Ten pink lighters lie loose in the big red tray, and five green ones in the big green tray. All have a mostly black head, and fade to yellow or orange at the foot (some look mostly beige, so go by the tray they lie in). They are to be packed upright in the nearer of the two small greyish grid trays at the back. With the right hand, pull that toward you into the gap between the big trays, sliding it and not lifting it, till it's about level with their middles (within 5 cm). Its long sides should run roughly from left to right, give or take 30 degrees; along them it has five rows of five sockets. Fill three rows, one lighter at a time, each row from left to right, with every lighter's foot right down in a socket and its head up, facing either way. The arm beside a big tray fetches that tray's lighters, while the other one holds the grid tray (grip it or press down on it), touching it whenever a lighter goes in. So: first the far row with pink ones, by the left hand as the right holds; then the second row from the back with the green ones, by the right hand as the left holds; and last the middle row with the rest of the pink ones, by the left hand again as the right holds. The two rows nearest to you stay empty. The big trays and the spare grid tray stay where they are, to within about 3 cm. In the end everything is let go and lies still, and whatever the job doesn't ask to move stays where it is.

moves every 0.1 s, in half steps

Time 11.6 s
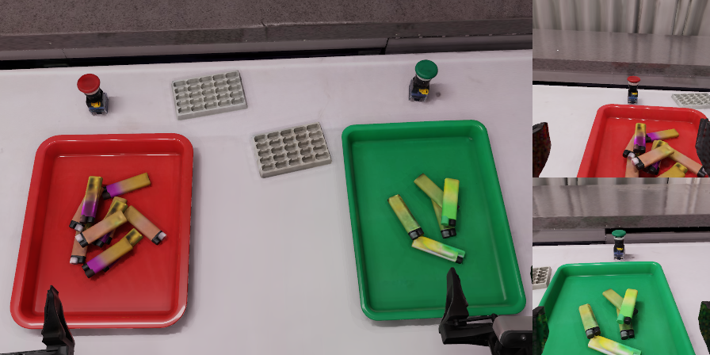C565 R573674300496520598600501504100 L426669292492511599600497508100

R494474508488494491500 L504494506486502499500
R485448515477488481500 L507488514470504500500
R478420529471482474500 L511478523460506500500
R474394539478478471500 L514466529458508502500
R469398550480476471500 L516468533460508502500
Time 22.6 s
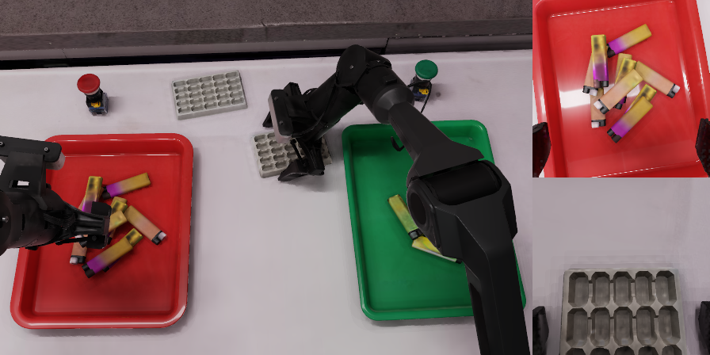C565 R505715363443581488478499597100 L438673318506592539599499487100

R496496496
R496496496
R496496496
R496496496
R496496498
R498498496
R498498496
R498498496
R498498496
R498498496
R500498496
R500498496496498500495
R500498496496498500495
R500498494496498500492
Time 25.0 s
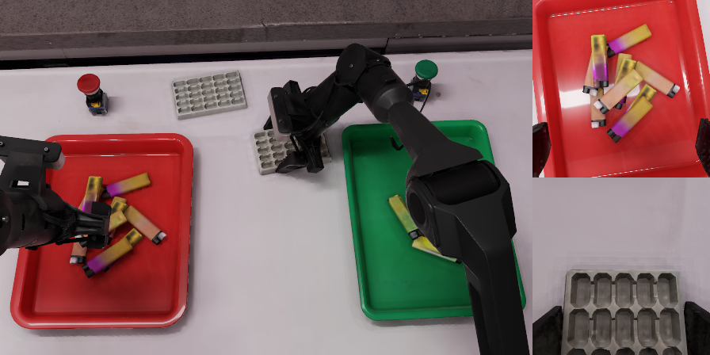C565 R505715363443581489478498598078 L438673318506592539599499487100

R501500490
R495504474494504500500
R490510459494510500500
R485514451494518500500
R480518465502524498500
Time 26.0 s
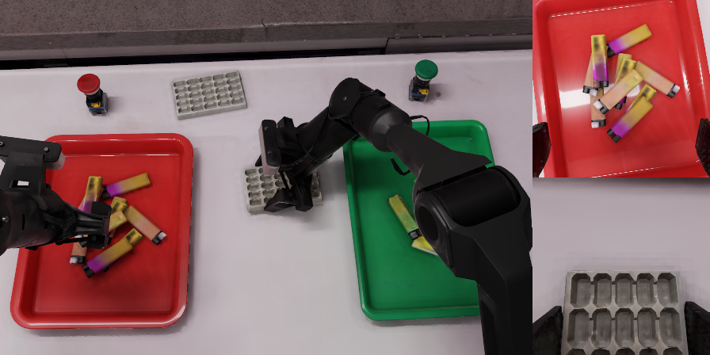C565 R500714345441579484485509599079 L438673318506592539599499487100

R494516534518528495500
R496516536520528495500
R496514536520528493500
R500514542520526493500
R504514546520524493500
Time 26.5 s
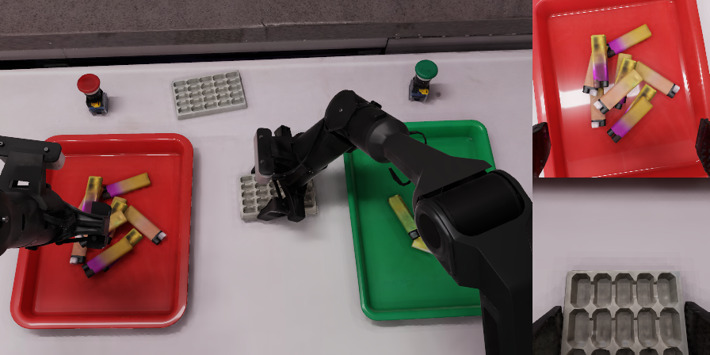C565 R498714342440579487490509599078 L438673318506592539599499487100

R507514552520522493500
R509514553520520493500
R509514553520520495500
R509514553520520495500
R509514553520520495500
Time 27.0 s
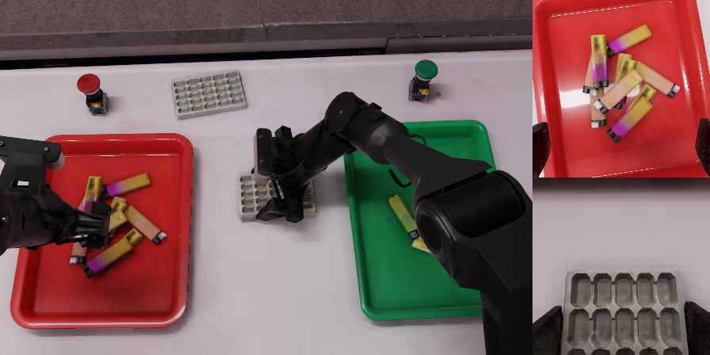C565 R498714343440579489492508599078 L438673318506592539599499487100

R507514550520518493500
R508512544518514495500
R508510538514512495500
R506510528510508497500
R507508522508506496500
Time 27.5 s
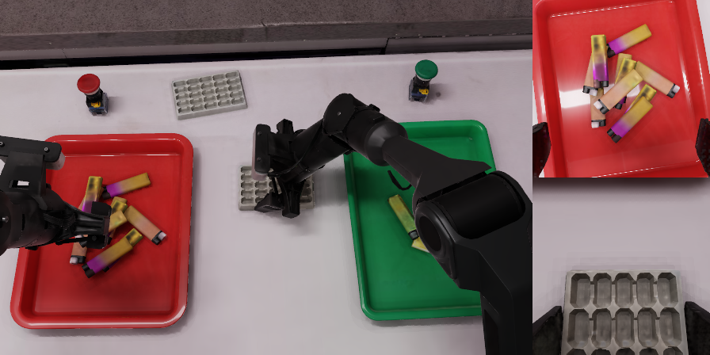C565 R498715347441581497497502600078 L438673318506592539599499487100

R505506514504504498500
R504506506
R504504504
R504504502
R504504500
R502504500
R502504500
R502504500
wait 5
R493506478500510498500
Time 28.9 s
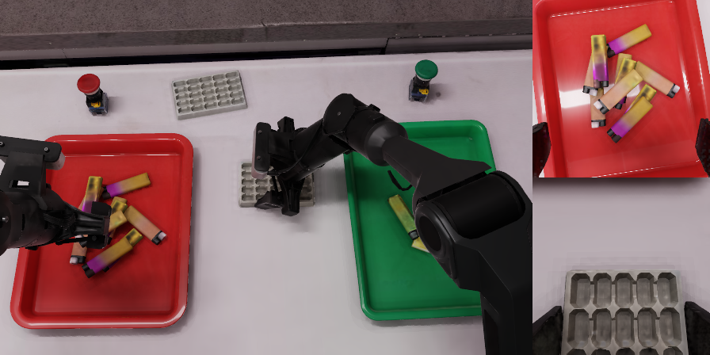C565 R498715348441581500499500600078 L438673318506592539599499487100

R486508461500518498500
R481510449498520498500
R483508453498512498500
R477508449498506498500
R473506446498504500500
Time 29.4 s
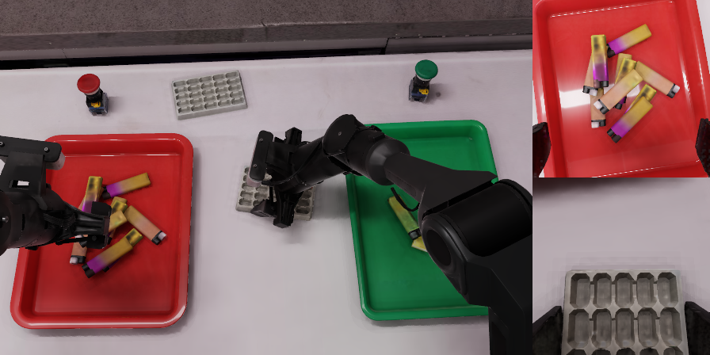C565 R498715346442581509515499599079 L438673318506592539599499487100

R473506446498502500500
R475506451498500500500
R477504453498500500500
R476504455498498498500
R476502455498498498500
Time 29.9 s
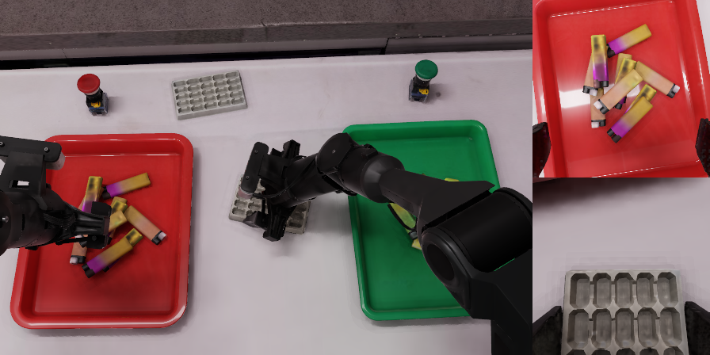C565 R496715341443581514523499597079 L438673318506592539599499487100

R476502455498498500500
R480502461
R484504467498494500500
R486502471498492498500
R487502473498490498500
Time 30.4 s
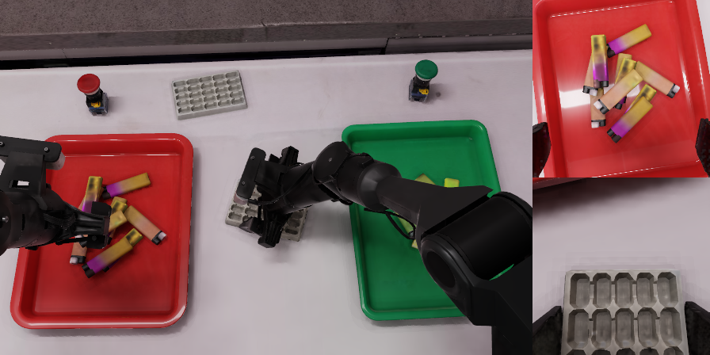C565 R495715339443581516526499597079 L438673318506592539599499487100

R487502473498490498500
R487502473498490498500
R489502475498492500500
R493502482498494500500
R497502488
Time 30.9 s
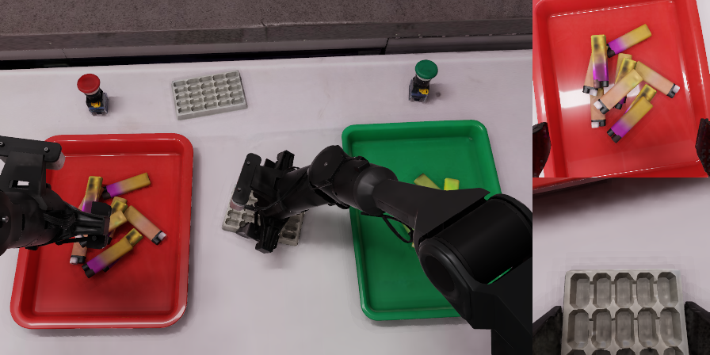C565 R494715337443581514524499597079 L438673318506592539599499487100

R498502492
R498502492
R498502494
R498502496
hold
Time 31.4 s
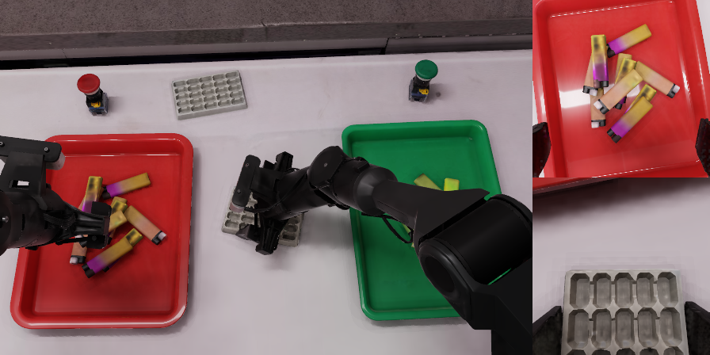C565 R493715336443581514522499598079 L438673318506592539599499487100

hold
hold
hold
R500500500500500500522 L496496506516496505460
R500500500500500500522 L491490514532494508460
R502486502500500500513 L483506519544494510460
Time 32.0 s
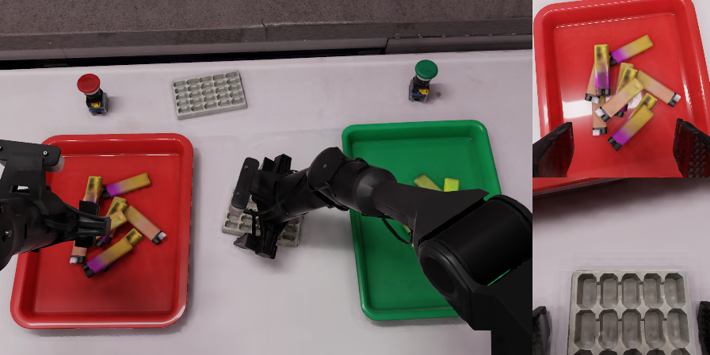C565 R493715335443581512520500598099 L438672319504588548599502489062

R504472508 L479526523546494510462
R508458508 L479552525540496508475
R507446510 L481566527534498506489
R507438518516504495500 L483574527526500499500
R507432526531504490500 L487580527518502495500
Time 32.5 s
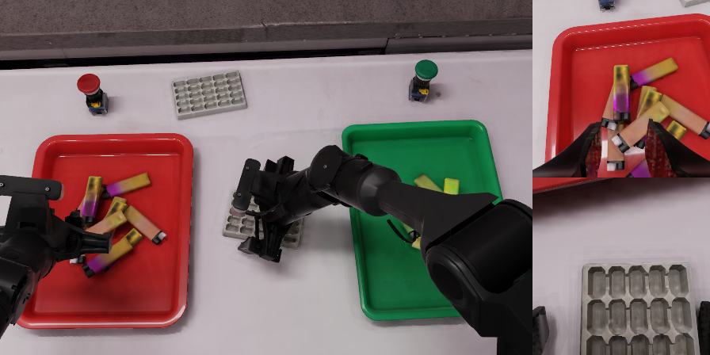C565 R495712332446584509519502598100 L434684322499575566600507494031

R504438532535504490500 L489566521512502495500
R504442538541506488500 L493568524509502490500
R508442542547508488500 L495574528507502488500
R506446546542508492500 L497560522505502490500
R507440550546508496500 L499532514504502494500
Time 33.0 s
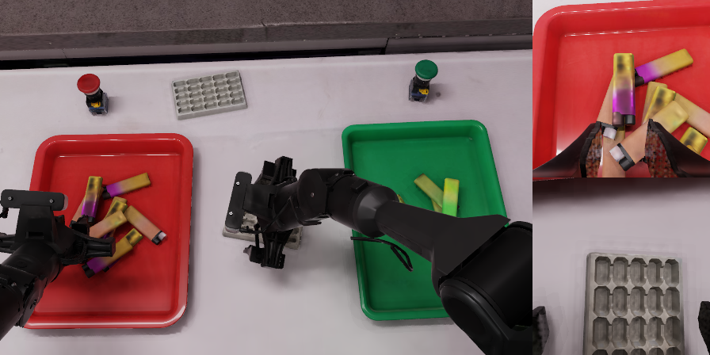C565 R497709330456588520515485598100 L432698326503573568600501495031

R509434553552506499500 L502510508504502496500
R515424557562504503500 L500502504
R517416561568502510500
R521414565571500516500
R522412569573498520500
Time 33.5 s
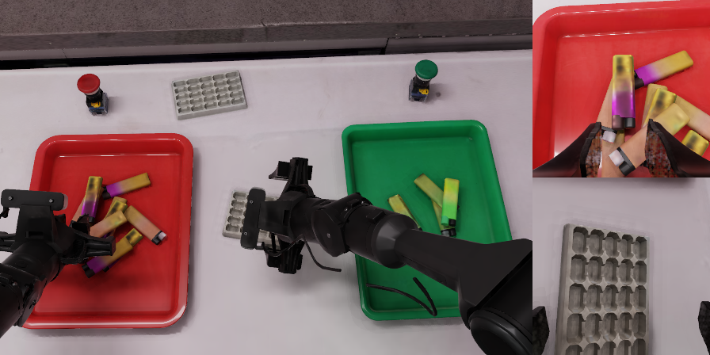C565 R504705332460581543512458590100 L432698327504573569600500494031

R518416567565496524500
R511420563557494529500
R507424560544492534500
R501426556538490538500
R497428550528488544500
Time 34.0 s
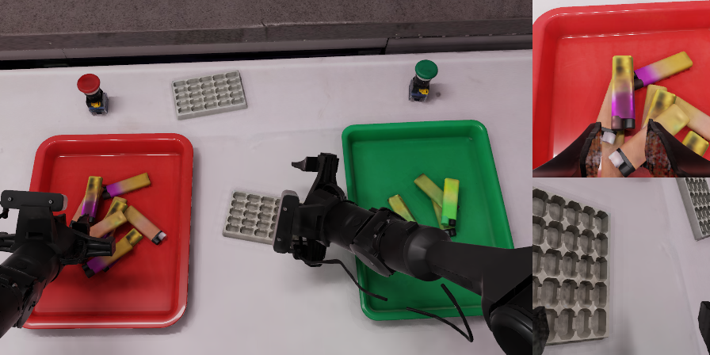C565 R512703337455570556513444582100 L432699327505572569600500494031

R494432544524486545500
R490440538513482549500
R488448531507480548500
R487456527499476550500
R485460521493474550500
